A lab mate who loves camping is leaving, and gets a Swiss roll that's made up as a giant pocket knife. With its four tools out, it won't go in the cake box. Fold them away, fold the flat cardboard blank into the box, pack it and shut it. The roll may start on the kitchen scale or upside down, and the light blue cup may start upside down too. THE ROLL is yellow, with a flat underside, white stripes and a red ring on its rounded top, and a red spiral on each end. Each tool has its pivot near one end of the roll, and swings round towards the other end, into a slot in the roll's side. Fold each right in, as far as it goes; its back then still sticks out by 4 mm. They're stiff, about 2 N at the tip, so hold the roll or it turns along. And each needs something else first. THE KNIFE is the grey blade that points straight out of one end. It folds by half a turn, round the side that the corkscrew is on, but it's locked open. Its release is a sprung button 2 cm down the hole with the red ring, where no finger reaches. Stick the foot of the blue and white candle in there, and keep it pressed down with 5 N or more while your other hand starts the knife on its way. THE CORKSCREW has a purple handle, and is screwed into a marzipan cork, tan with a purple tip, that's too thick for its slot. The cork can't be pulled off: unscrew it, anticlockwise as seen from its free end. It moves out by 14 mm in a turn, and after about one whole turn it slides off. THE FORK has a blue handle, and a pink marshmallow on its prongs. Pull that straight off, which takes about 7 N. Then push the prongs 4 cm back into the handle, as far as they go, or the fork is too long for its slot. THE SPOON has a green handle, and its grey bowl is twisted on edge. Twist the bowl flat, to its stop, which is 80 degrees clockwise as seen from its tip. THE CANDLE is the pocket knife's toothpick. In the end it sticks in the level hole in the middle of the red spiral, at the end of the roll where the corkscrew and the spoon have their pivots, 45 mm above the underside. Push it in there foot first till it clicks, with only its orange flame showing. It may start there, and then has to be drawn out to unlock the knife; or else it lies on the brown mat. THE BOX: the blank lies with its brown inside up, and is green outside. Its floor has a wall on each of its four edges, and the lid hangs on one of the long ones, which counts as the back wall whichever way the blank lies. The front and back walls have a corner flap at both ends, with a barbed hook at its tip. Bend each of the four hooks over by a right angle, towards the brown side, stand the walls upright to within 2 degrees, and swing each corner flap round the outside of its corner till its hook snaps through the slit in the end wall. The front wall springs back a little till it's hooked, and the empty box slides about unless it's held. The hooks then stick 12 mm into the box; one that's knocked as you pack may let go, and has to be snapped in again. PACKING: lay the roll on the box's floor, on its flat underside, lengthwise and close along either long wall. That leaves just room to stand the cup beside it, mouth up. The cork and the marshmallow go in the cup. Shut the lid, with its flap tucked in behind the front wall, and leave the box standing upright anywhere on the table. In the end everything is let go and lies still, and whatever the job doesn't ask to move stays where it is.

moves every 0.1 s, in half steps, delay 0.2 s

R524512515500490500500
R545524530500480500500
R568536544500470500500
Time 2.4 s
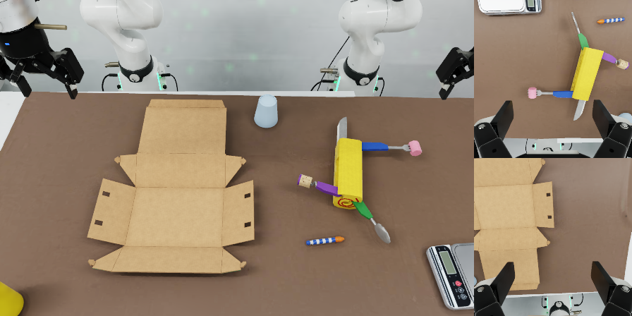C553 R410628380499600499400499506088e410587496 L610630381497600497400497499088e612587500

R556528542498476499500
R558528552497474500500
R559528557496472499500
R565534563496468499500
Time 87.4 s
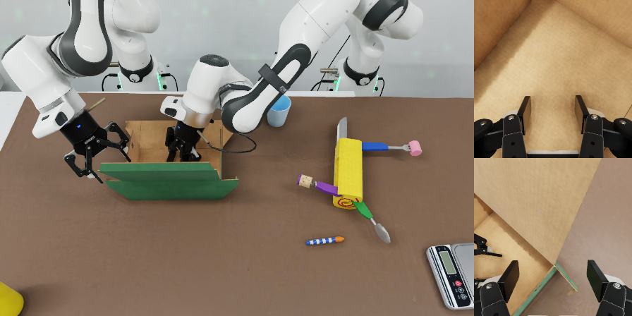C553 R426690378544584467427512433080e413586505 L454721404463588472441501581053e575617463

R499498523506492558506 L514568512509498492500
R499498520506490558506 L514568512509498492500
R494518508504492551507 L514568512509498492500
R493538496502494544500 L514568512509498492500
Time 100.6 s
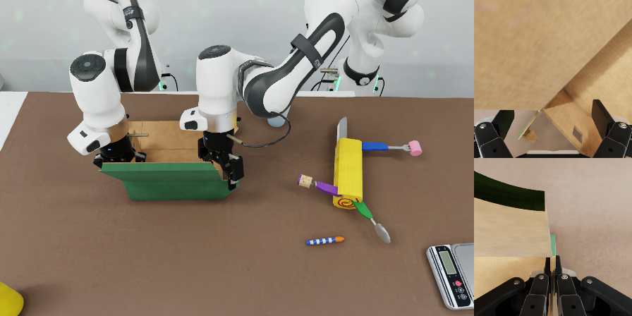C553 R427706383501599488400501498006e413587496 L489705380501594466433526569086e584609466

L487522500
L487518500
L487518500
L487518500
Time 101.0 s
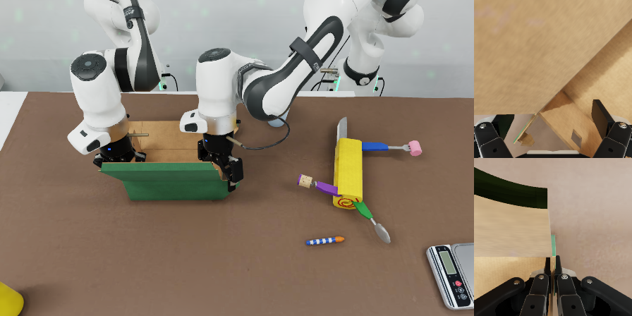C553 R427706383501599487400501498006e413587496 L489707380501594466433526569086e583610465

L487518500
L487516500
L490510499
L493504496
L497498495
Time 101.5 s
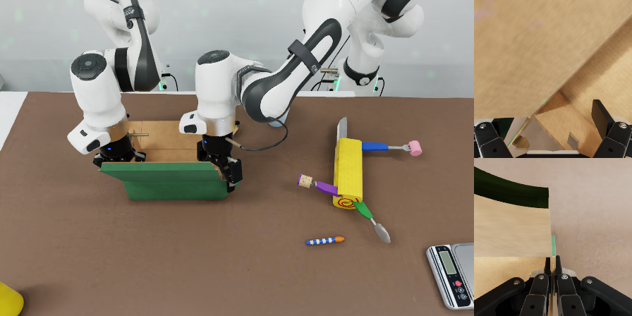C553 R427706384501599487400500498006e413587496 L488709380501594466433526569086e583610465

L498494496
L498494496
L498494496
L500494497
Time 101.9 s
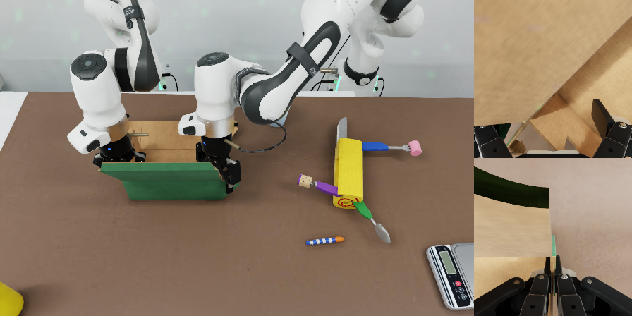C553 R427706384501599487400500498006e413587496 L488710380501594466432525569086e582611464

L500496497
L500496497
L500496497
L500496497
L500496497
L500496497
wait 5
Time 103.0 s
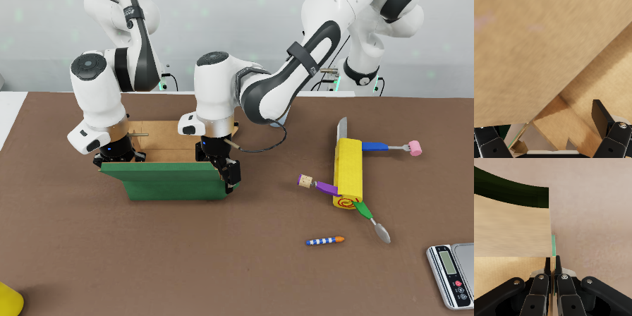C553 R427706384501599487400500498006e413587496 L487709380500594466432525569086e582611464

L507500511500490503500
L511500517500482506500
L513500519499482507500
L513498522504476508496
L513496522507470511500
L512492520511464512490
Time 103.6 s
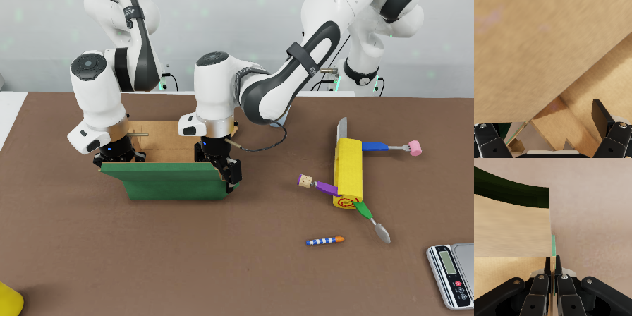C553 R427706384500599488400500498006e413587496 L487710380501594466427523564086e582611464

L510490522515460513494
L510488522517456514487
L508486522518456513492
L508486522519454511484
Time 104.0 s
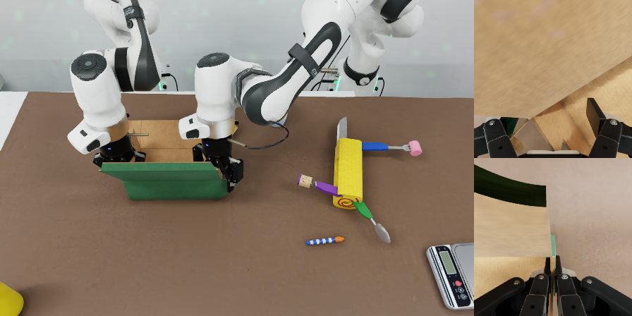C553 R427706384500599488400500498006e413587496 L488710381500595469416517552076e582611464

L505488522519456511490
L503488521519454511482
L500492521519454511490
L498494522521454510481
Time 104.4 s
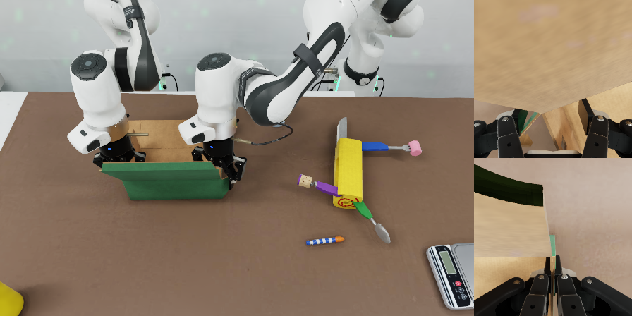C553 R426706384500599488400500498006e413587497 L489708381501597475406509533060e582611464

L496494520521454510490
L495496519519462508485
L493498518515468507494
L497498516512476505493
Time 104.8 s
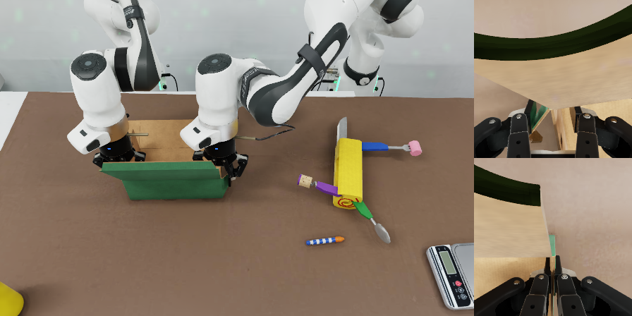C553 R426706384500599488400500498006e413587497 L490707382501598482401504512041e582612464

L498498514509484505500
L498498514509490505500
L500498513507492504500
L500498513507494504500
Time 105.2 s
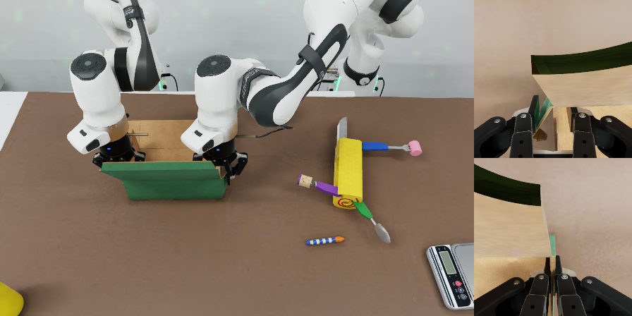C553 R426706384500599488400500498006e413587497 L490707383501599485400502502034e581612463

L500498513507496504500
L500498513507496504500
L500498513507496504500
L498498514507496504500
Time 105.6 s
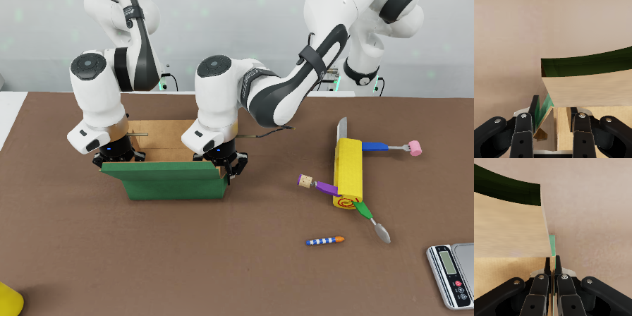C553 R426706384500599488400500498006e413587497 L490707383501599485400501501034e581612463

L498498514507496504500
L498498514507496504500
L498498514507496504500
L498498514507496504500
L498498512506498502500
L498496512
L499496510
L499496507
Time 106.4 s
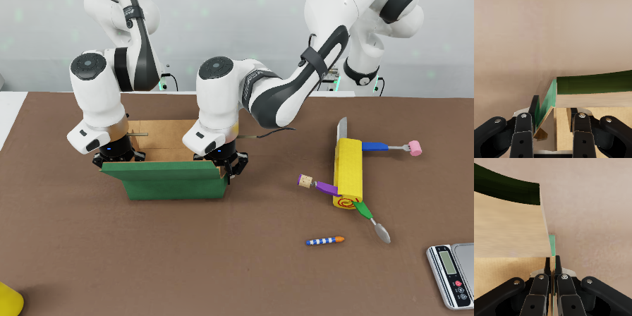C553 R426706384500599487400500498006e413587497 L490707383500599487400500499034e581612463

L499496507
L499496507
L499496507
L499496507
L499496507
L500496506
L500496506
L500496503
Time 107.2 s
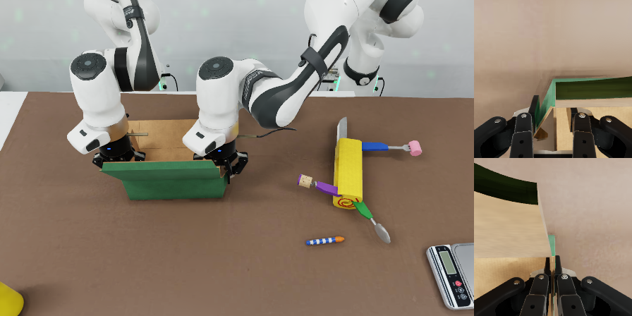C553 R426706384500599487400500498006e413587497 L490707384500599488400500498034e581612463

L502496501
L502496501
L500496506
L499496510500498500500
L500496513
L500496516498496499500
L503496513
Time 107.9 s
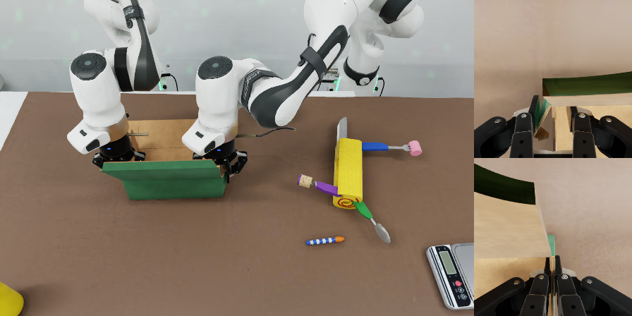C553 R426706384500599487400500498006e413587497 L489707385500599489400500498034e581612464

L502496510
L505498507498494499466
L506498505497494500466
L507498504497494500466
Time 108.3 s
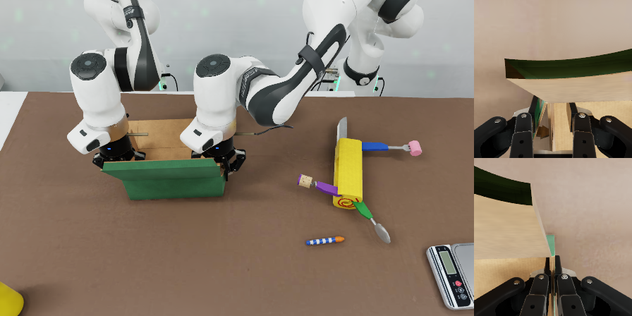C553 R426706384500599487400500498006e413587497 L488707386500599489400500499034e581612464

L506500502497496500481
L500500503499496502493
L500500503499496502493
L500500503499496502493
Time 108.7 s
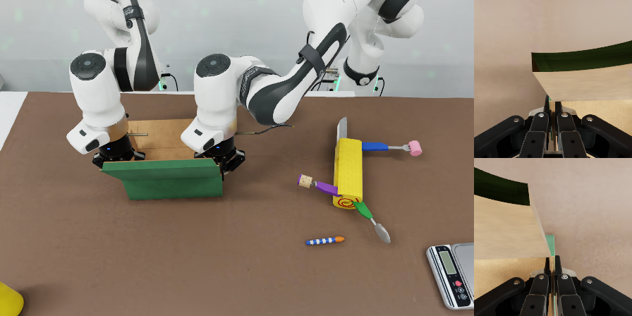C553 R426706384500599487400500498006e413587497 L489707386501599489400501498007e581612464

hold
hold
hold
hold
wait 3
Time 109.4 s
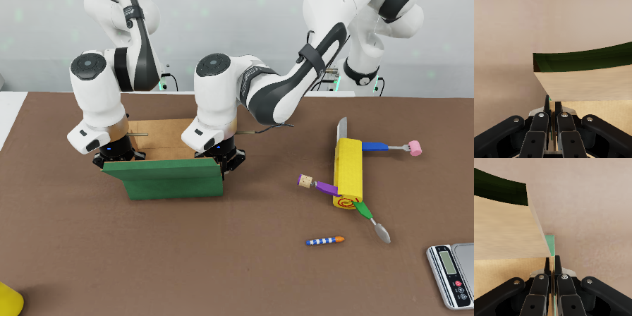C553 R426706384501599487400500498006e413587497 L489707387501599489400501497007e581612464

L498500496
R498502499500500500534 L498500496
R498502499500500500534 L498500496
R498502499500500500534 L497500495
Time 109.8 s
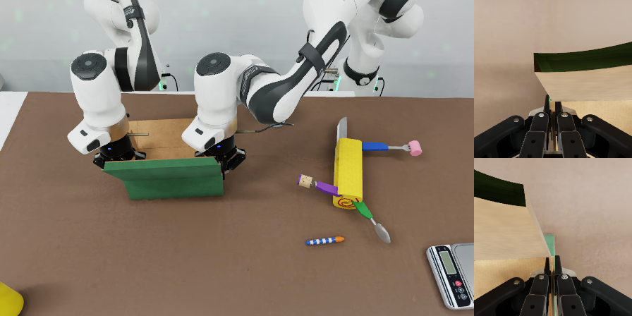C553 R427706384501599487400500498006e413587497 L489707387501599489400501496007e581611465

R497500497500500500522 L501500496
R491500498500502500509 L505500497
R491500498 L505500497
R490500499 L505500497
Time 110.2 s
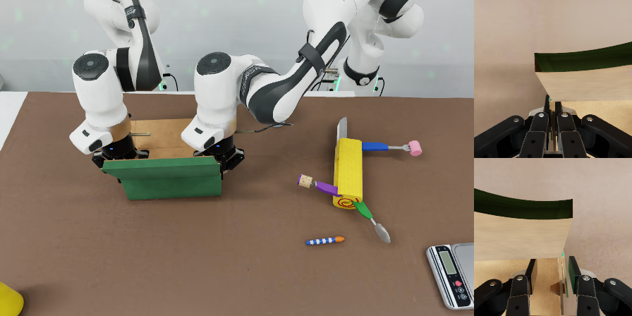C553 R428706384501599488400501498040e413587496 L488706387500599488400499495007e581611465

R490500499 L507502495
R490500499 L507500495
R490500499 L507502495
R490500499 L507502495
R490500499 L507502495
R490500499 L507500495
R490500499 L507502495
R493500499 L507502495
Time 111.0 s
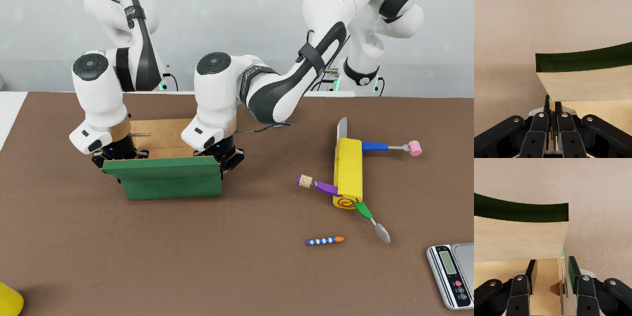C553 R428706384501599488400501499040e413587496 L488706387500599488400499495007e581611465

L507502495
R499472504 L507502495
R499446507 L507502495
R500420513 L507500495
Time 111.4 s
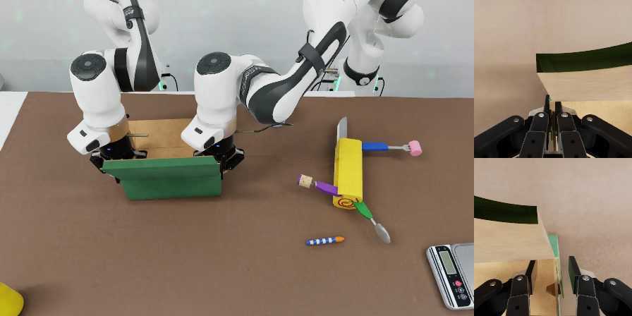C553 R427706383501599487400501499040e413587497 L488706387500599488400499495007e581611465

R499400520 L507500495
R503412547503512500505 L505500497
R506434570504528495505 L505500497
R511458590506542492509 L505500497
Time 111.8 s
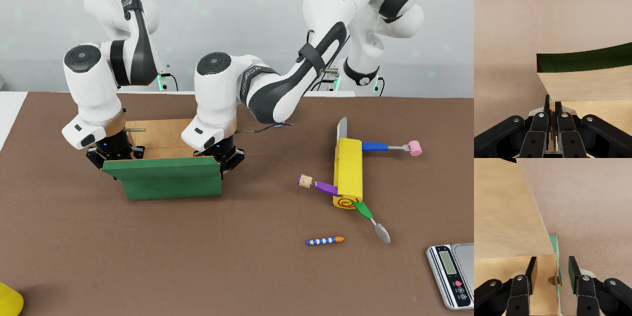C553 R427698382501599488400502501040e414587499 L488706387500599488400499495007e581611465

R512474601508550491505 L505500497
R509482607508554491509 L505500497
R511482608506554492505 L505500497
R510480610506554492509 L505500497
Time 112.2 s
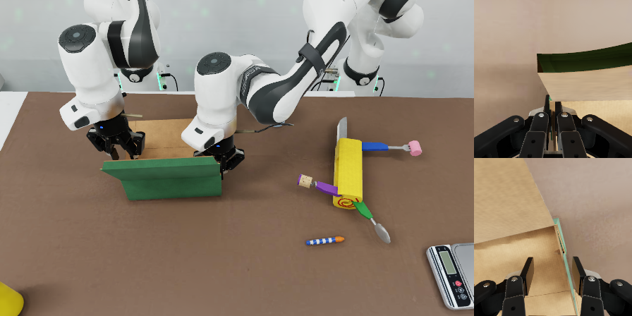C553 R429692390505599491402506520049e418586508 L489706387500599488400499495007e581611465

R510480610506556492505 L504500498
R510482610506556492509
R509484607505556491505
R509500604506556492508
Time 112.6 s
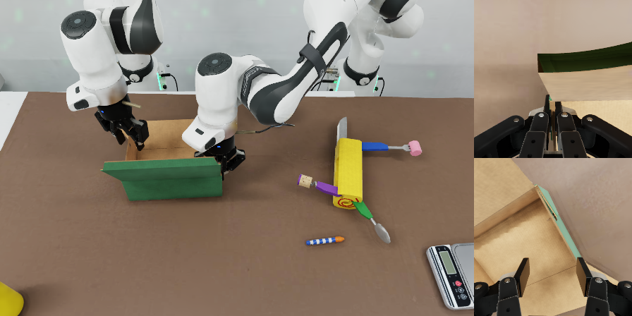C553 R431690402508599494412510546058e422586519 L489706386500599488400500496007e581611465

R507514600506556492500
R507530597508556494506
R507538595509556495500
R508542593511556493500
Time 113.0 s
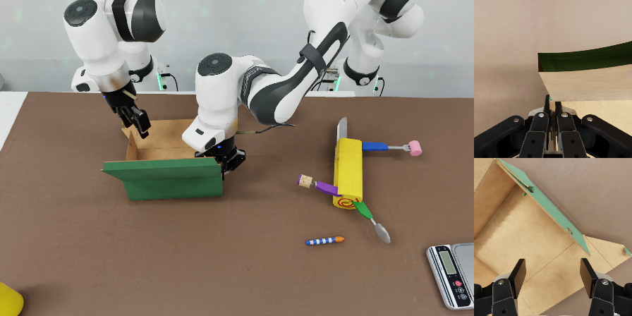C553 R433690413512599496428511568066e426587529 L489707386500599489400500496007e581611465

R508544590511556493500
R508542590509556495505
R508542590511556496505
R508542590510556498507
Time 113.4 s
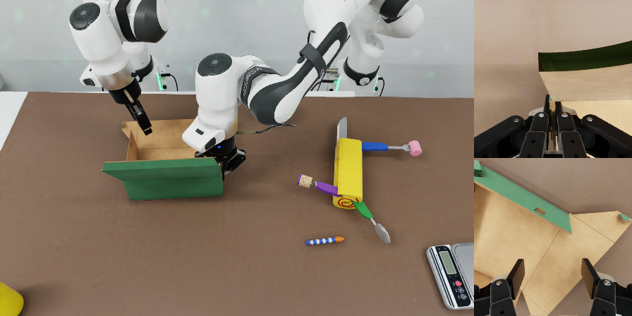C553 R435697423516599499450509586069e428589535 L489707386501599489400500496007e581611465

R506542589510556498500
R505550588508554496505
R503560583508552496500
R498546564504538498500
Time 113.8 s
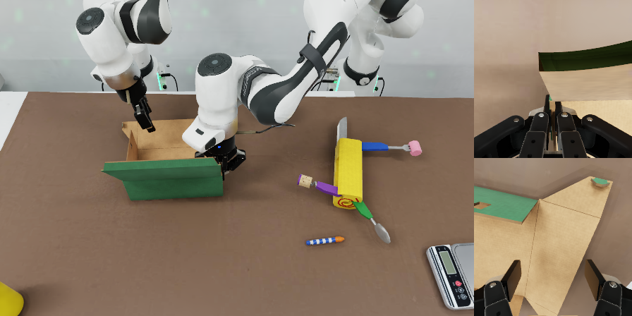C553 R437704432520598502476503597076e430591540 L489707386501599489400500496007e581611465

R492550540500524503500
R492550522496514505500
R494552513495508503500
R495552512497506503500
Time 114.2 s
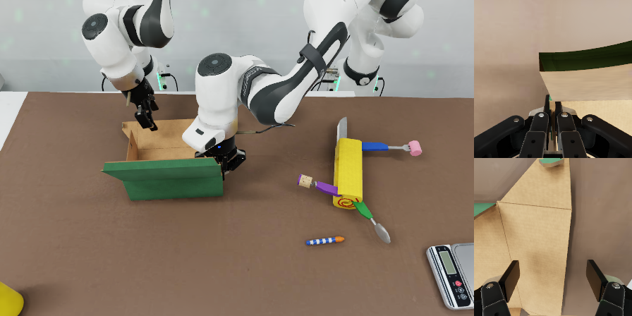C553 R438711440522597503493499600078e431593544 L489707386501599489400500496007e581611465

R498544512e507496482
R500536503e506494474
R501528496
R496524489
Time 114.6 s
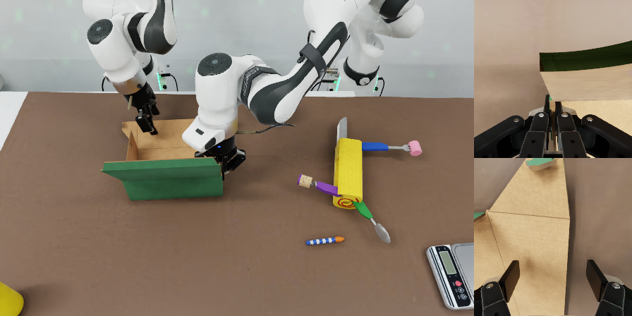C553 R438717441521598501495500600078e432592542 L489706386500599489400500496007e581611465

R494520485
R497518482
R500518482
R500516484
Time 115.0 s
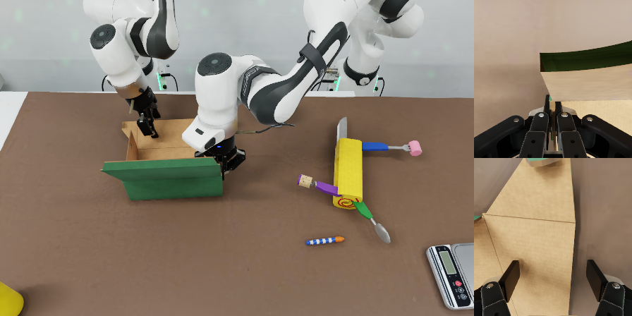C553 R438720440520598501496500600078e432591538 L489706386500599489400500496007e581611465

R499512489
R498508493
R498506496
R497504497
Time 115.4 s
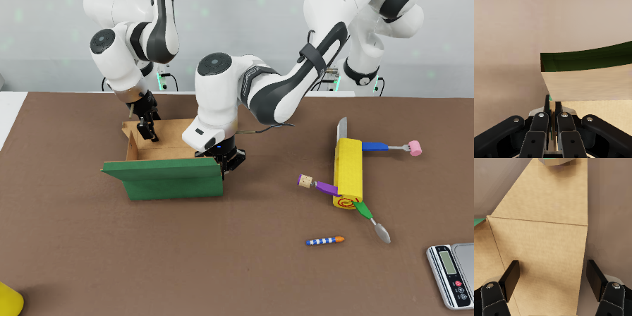C553 R438721438520598501497499600078e431590534 L489706386500599489400500496007e581611465

R497504497
R497504497
R497504497
R497504497
R496504499
R497504497
hold
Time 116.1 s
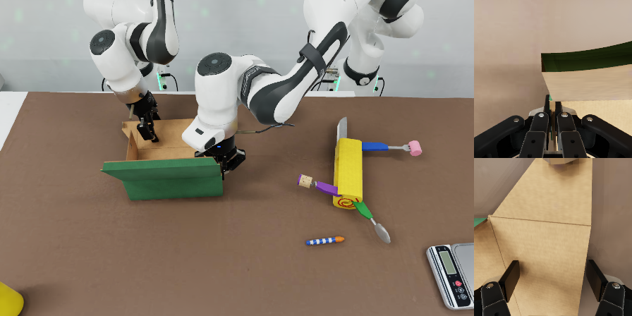C553 R438721437520598501496500600078e431589533 L489706386500599489400500496007e581611465

hold
hold
hold
R498500490491498498500
R494498482486496498500
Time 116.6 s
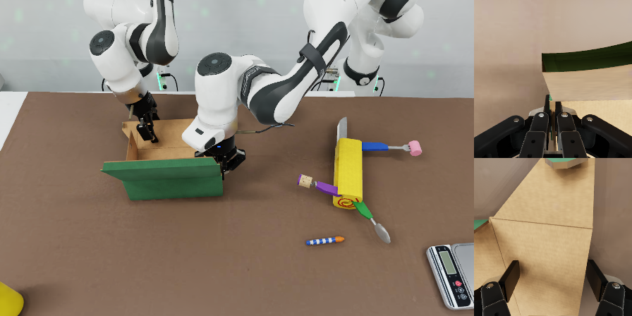C553 R438722437520598501496500600078e431589533 L489706386500599489400500496007e581611465

R493490481482496500494
R490484487482496500494
R492472491480498499489
R495458491479500500494 L496504507
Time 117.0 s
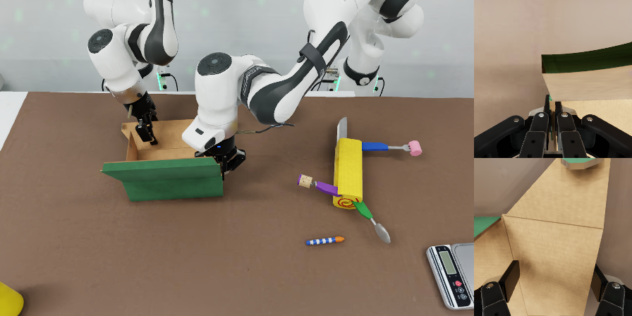C553 R437721434522598496494506600076e431589533 L489706386501599488400500496007e581611465

R496446492479500500487 L497506510
R499436489477500502492 L495506512
R501432490482500503484 L495506512
R505430488486500501490e524534580 L493506515
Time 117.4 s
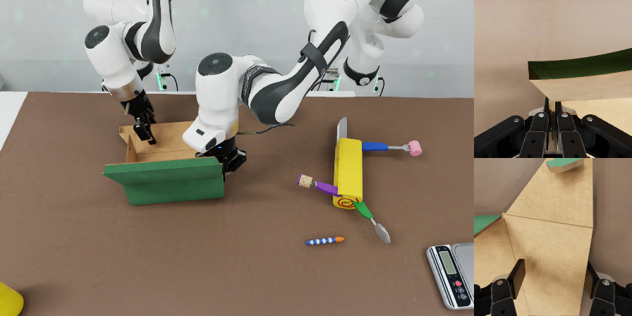C553 R436719432523597490494512599064e431590536 L490706385501599487400500496007e581611465

R506434487497502500481e524524549 L493506515
R504436480504502501488 L493506515
R500444472513504503480 L494508513
R494454466519504505490 L497508510
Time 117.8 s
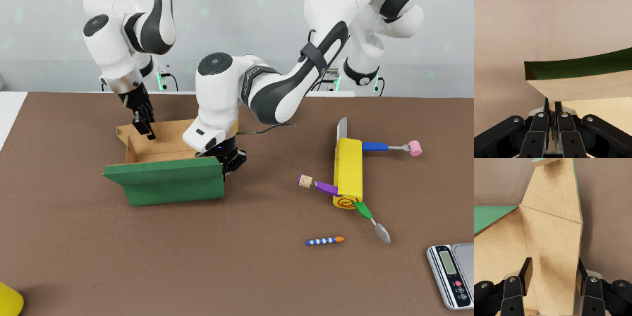C553 R437712429523596486493516598046e433592542 L490706385501599487400500496007e581611465

R494468464522502505482 L499506507
R497482461525502505490 L503506503
R497494463527502505481 L504504501
R497502469527502505489 L504504501
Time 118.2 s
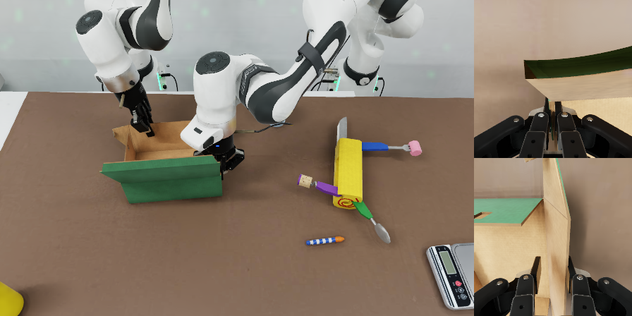C553 R438705424523597491493511599027e435592538 L489706386501599488400500497007e581611465

R496502486529502506478 L504504501
R493500505530502504487 L504504501
R493498512523502507488 L504504501500498500533
R492496509515502507500 L503504503500500500533
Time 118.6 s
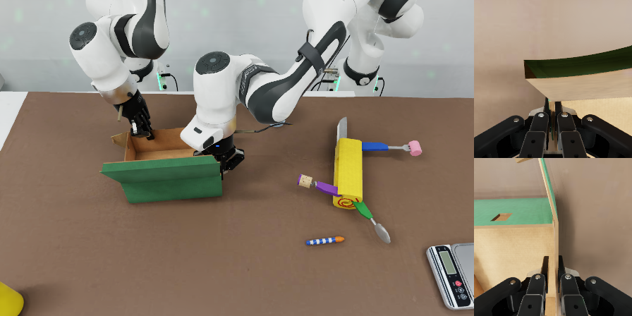C553 R438705420523597502493500600008e432589527 L489706386501599488400500497007e581611465

R492496509511502509500 L502502501499500502533
R490498512509502511500 L503500500499500502523
R488500514508502509497 L503498497499500502510
R487500515508502509497 L504498495
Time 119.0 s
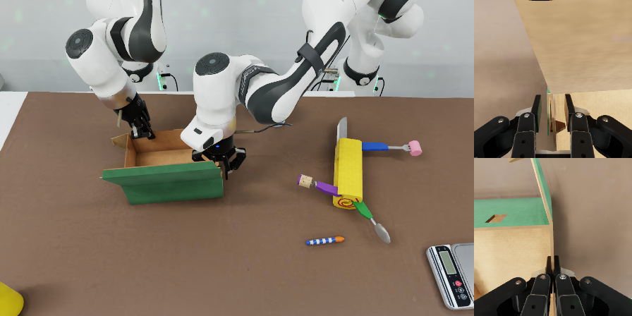C553 R439705420524597506493495600004e430588522 L489707387501599488400501497035e581611465

R487500515508502509497 L504498495
R487500515508502509497 L504498495
R487500515508502509497 L504498495
R487500515508502509497 L504498495
R487500515508502509497 L504498495
R488500514506502508497 L504498495
R490502512505500507497 L504498495
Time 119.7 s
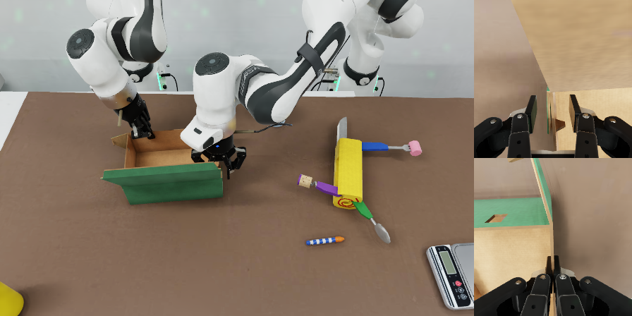C553 R439704420523597507493494600004e430588522 L489707387501599489400501497040e581611465

R491504511505500504497 L504498495
R492506509 L505498497
R492506509 L504498498
R492506509 L505470504
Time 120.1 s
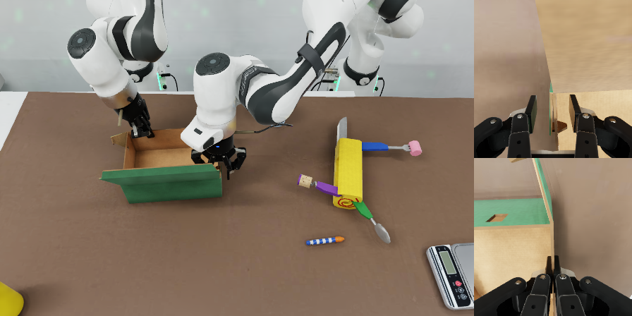C553 R438704420522597508493493600004e430588522 L489707386501599488400500497040e581611465

R492506509 L504442508
R492506509 L503416513
R492506509 L503400518
R494506508 L502420541508484499509
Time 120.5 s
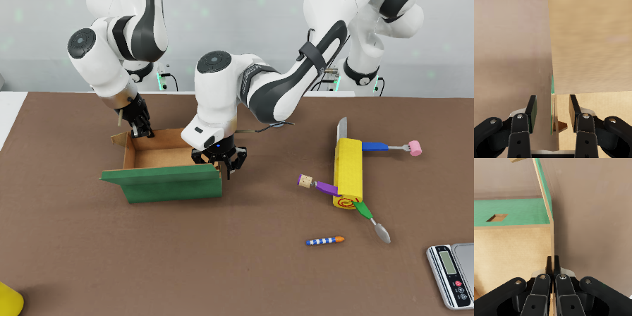C553 R438704420521597509493493599004e430588522 L489704386500599487400500496040e582610465

R495506506 L497446560516470500509
R495506506 L495474574522458502518
R495506506 L490490580523450501509
R495506506 L489496585523448501516
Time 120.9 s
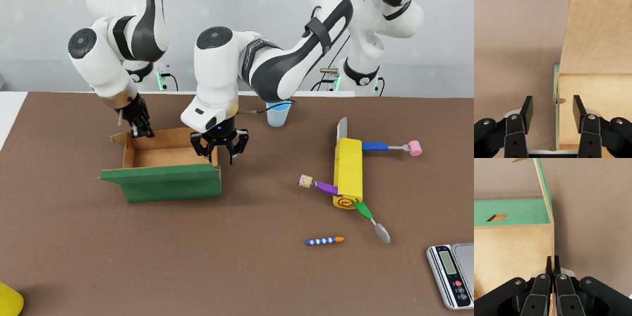C553 R438704421521597509493492599004e430588522 L489693390500599489401499489049e583606469

R496506507 L492496587524446499508
R496506507 L493492589523446498514
R496506507 L498488590522446495508
R496506507 L498486590522446495512
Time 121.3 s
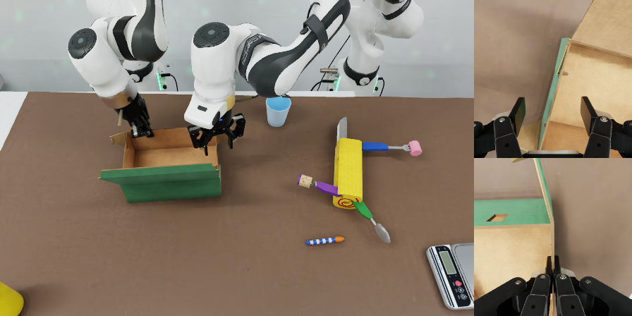C553 R438704421521597509493492599004e430588522 L487693400499600500407499464065e583605471

R496506507 L498486590521448494506
R496506507 L498486590522448492510
R496506507 L498488590522448492506
R496506507 L499510585521452491508
